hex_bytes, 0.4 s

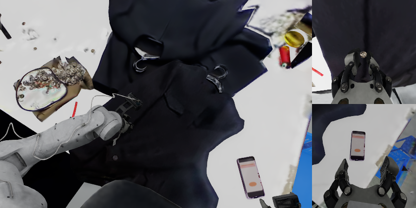R 430 898 -15, -4 64 77, 97 -15 18, 99. L -119 953 274, 23 94 25, 73 0 -68, 17. Camera 1012, 0 93 36, 100 0 0

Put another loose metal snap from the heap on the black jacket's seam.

8008008008008008002BA7A780A91780C80A7FDC11
